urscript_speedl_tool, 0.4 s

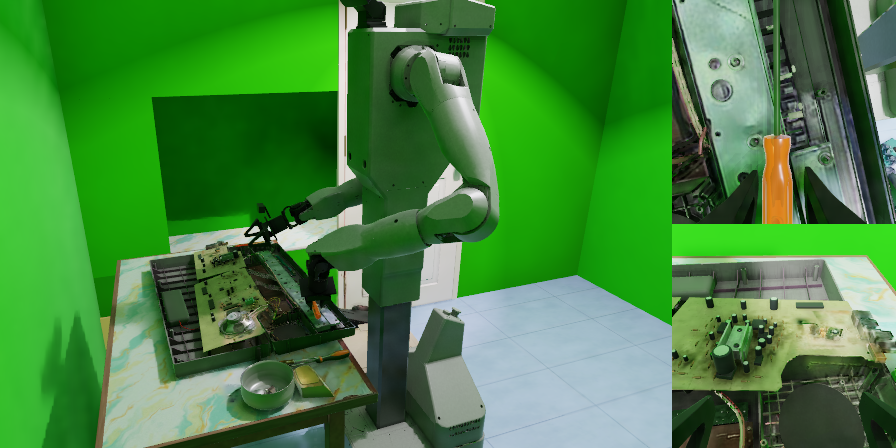R -315 675 1687, -88 38 -29, -32 -1 95, 89. L -60 747 1329, -7 93 37, 98 0 19, 29. Base. Camera 791, 0 34 94, 100 0 0

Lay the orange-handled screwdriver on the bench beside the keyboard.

speedl(in_tool([0.000, 0.000, 0.000, 0.00, 0.00, 0.00]), a=5) # right
rq_move(2) # right
speedl(in_tool([0.002, 0.000, 0.002, 0.00, 0.00, 0.00]), a=5) # left
rq_move(178) # left
set_base([0.000, 0.000, 0.000])
